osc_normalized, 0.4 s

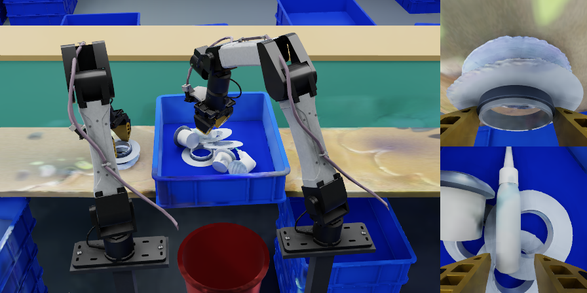R 394 -2 72, 15 12 -98, 68 -74 1, 40. L 369 257 41, -12 -32 -94, 92 -39 2, 66. Camera -766 83 857, 80 -8 -59, -9 -100 0

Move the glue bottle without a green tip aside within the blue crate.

[0.000, 0.003, -0.017, -0.006, -0.004, -0.009, 0.17, -0.001, 0.005, -0.003, 0.000, 0.000, 0.000, -0.36]
